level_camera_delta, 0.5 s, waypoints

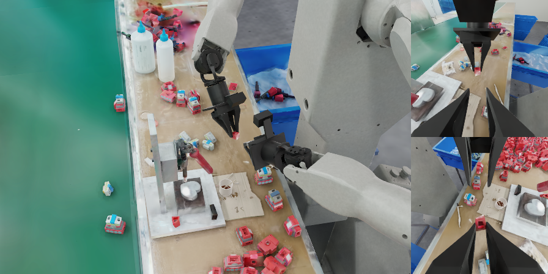R 80 900 923, 35 73 -58, -86 0 -51, 18. L 125 875 854, -43 47 77, 87 -1 50, 31. Camera 1027, 0 71 71, 100 0 0

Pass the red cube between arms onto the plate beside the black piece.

R509498484500501500493 L490507510500500500499
